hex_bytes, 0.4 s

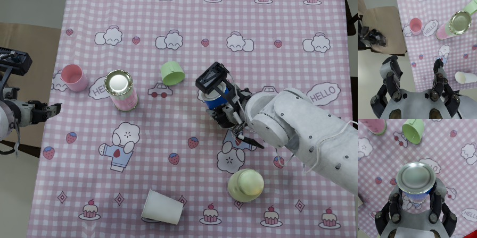R 102 831 285, -40 82 41, 71 -1 71, 71. L -312 722 244, 10 87 49, 98 0 -21, 86. Camera 924, 0 96 28, 100 0 0

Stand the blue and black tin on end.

8A76F683763FAC19F0BF680080080080080080046F
